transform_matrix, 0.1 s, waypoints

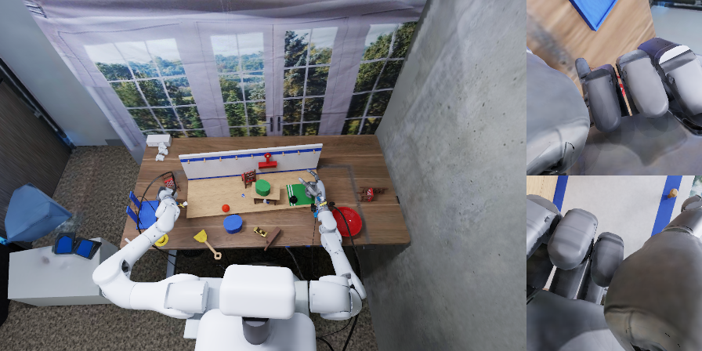R 657 -214 138, 55 83 6, -76 46 47, 95, tips -69 -105 242, -69 -218 241, -21 -128 155, -1 -126 152, 16 -134 143. L 511 489 70, -16 58 -80, 95 31 3, 59, tips -79 140 218, -79 210 217, -33 154 119, -11 157 116, 4 170 108. Camera -157 -15 1381, 55 0 -83, 1 -100 0
right matrix: -0.361 -0.755 0.547 0.657 0.301 0.461 0.835 -0.214 -0.883 0.466 0.061 0.138; gripper: 0.095; thumb: -0.069 -0.105 0.242; index: -0.069 -0.218 0.241; middle: -0.021 -0.128 0.155; ring: -0.001 -0.126 0.152; little: 0.016 -0.134 0.143
left matrix: -0.267 0.950 -0.165 0.511 0.751 0.312 0.583 0.489 0.604 0.032 -0.796 0.070; gripper: 0.059; thumb: -0.079 0.140 0.218; index: -0.079 0.210 0.217; middle: -0.033 0.154 0.119; ring: -0.011 0.157 0.116; little: 0.004 0.170 0.108

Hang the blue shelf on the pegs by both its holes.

left matrix: -0.210 0.963 -0.169 0.493 0.601 0.264 0.754 0.516 0.771 0.057 -0.634 0.062; gripper: 0.058; thumb: -0.079 0.138 0.218
